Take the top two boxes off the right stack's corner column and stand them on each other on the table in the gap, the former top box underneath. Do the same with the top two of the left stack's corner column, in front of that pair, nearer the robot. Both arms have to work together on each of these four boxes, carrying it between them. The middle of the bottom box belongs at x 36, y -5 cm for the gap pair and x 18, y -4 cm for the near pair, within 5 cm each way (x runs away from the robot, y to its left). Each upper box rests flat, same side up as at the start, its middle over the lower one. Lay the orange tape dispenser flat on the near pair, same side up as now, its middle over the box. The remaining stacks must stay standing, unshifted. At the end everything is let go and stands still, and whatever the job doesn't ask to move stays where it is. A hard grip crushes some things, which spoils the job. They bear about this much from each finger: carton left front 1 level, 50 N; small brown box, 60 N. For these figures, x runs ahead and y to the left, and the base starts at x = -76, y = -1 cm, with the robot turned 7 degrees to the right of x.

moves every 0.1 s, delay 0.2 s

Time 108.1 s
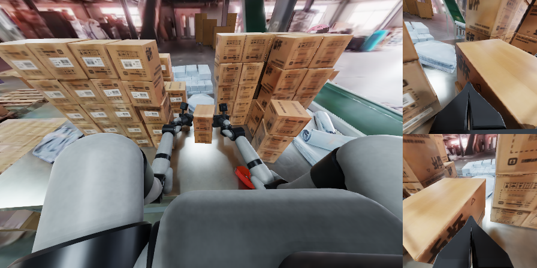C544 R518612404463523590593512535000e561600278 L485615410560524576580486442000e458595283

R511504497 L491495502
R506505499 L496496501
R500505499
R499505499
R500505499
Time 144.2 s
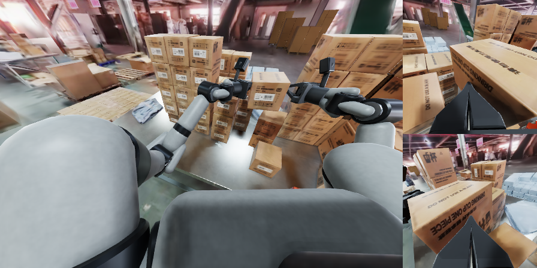C545 R589557363456513589590514542000e597594251 L559561375583517553555488417000e463583295

R514553457499494501500e488508436 L532542450500510497500
R512555458499494501500e485504439 L530546451500511498500
R513556460498495501500 L530547452500511498500
R509557467498498500500 L526551459499510498500
R507558474499500500500 L524556464498509498500
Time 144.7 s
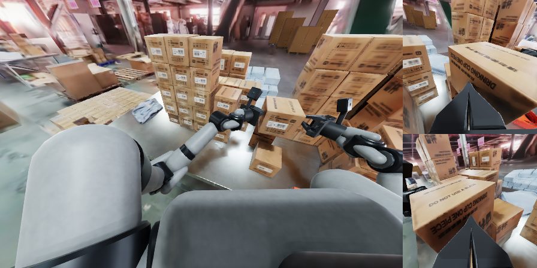C545 R602582343454513588589514544000e590599225 L572583357589515543544487411000e462592286

R501558484499502500500 L518556474499507499500
R499557489499503500500 L515555479499505499500
R495546496499503499500e479510495 L511544485500504499500e509513485
R495537500500503499500e481511501 L510535487499504498500
R494522503 L510520490500504498500
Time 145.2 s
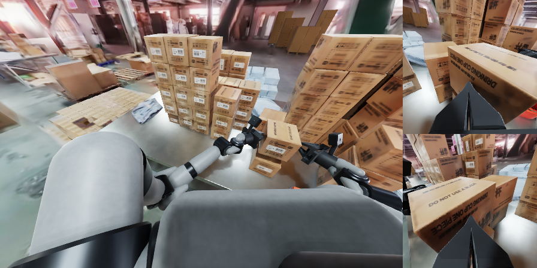C545 R606608336462517591592514536000e581601214 L577610351591516538540486409000e464597279

R493514504 L509512492500503498500
R496508503501497500500 L506506494501503498500
R498507502500497500500 L503505497500503498500
R504504499500496500500e496506509 L495503501
R510502496500497499500e495506510 L488500505
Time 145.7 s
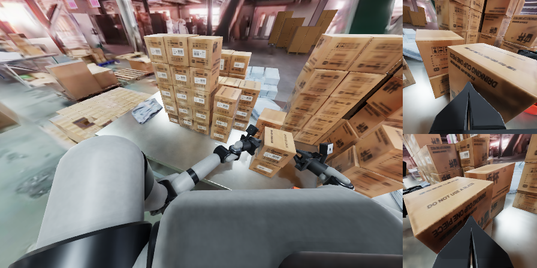C545 R607614336463515592593515535000e578603214 L577615350592514536538485409000e465599277

R517500495 L483501506
R520501494 L482498507
R513503496 L486501507
R506502498 L493502504
R502501500 L497501501
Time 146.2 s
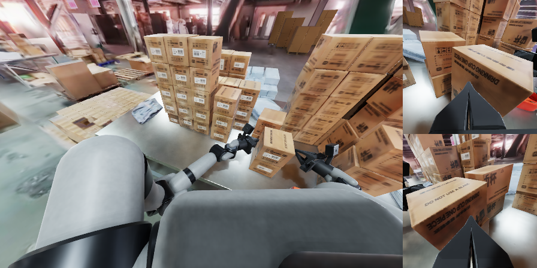C545 R611614334461514591592514537000e577605216 L572615352593513535536484408000e463599277

R503502500 L497501501
R503502500 L497501501
R503502500 L497501501
R502502500 L498501501
R501502500
hold
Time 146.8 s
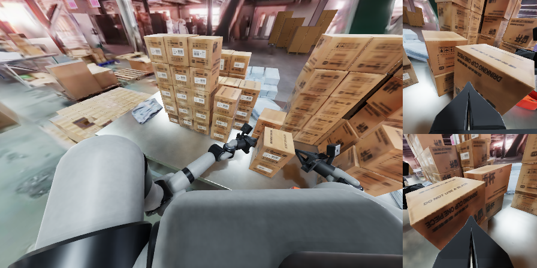C545 R611614334460515591591514538000e577604216 L572615352593513535536484408000e462599276

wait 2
B495502500
B490504500
B486506500
B483507500
B482507500
B482506500
B482506500
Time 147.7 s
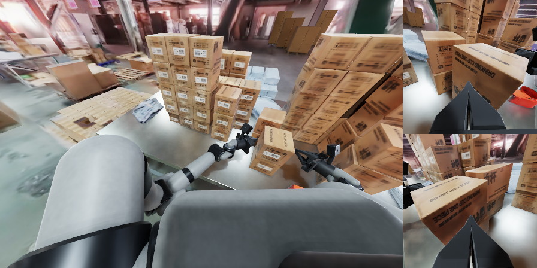C544 R615605335462515591592514537000e579596217 L576606353593513533535484408000e464590279

B482506500
B482507500
B482507500
B482507500
B482506500
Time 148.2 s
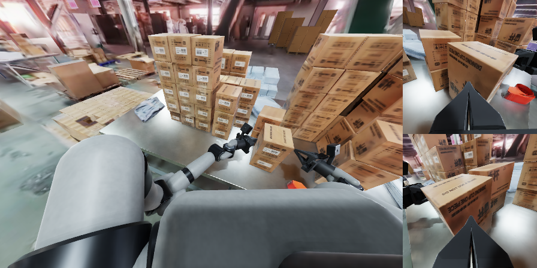C545 R614612333461515591592514537000e579603216 L575613351593513534535484408000e464597277

B482506500
B483506500
B483507500
B483507500
B482507500
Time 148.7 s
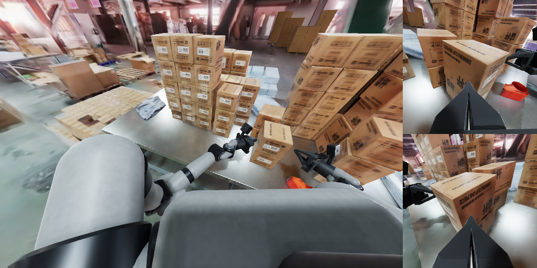C545 R616615331461515591592514537000e581605213 L576616349593513534536484408000e466600274

B482506500
B482506500
B482506500
B482507500
B482507500
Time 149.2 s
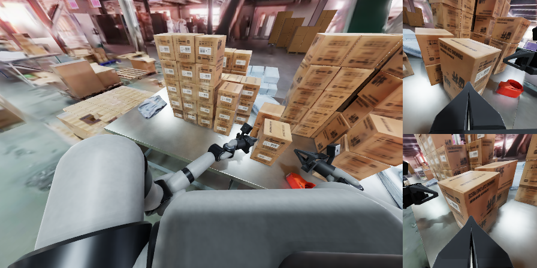C545 R615610332461515591592514537000e580601215 L576611350593513534536484408000e465595276

B487505500
B491503500
hold
hold
hold
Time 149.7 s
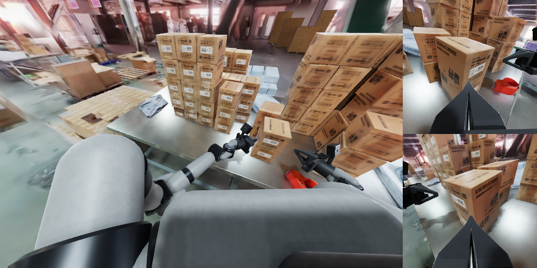C545 R616612336461515591592514538000e582602218 L577613354593513534536484408000e466597279

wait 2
R506506495496500498514
R511511491491500496507
R521519483484500492509
R524525478479499490500e516491496
R528527476477499488510e517490497
